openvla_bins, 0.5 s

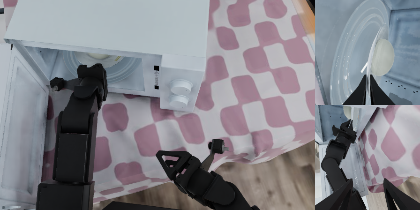R 17 128 685, -72 -36 60, 35 55 76, 49. L -168 -107 828, 3 -63 78, 3 -78 -63, 5. Camera 795, 0 -39 -92

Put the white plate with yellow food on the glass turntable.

128 128 128 128 128 128 129 127 128 127 128 128 128 0
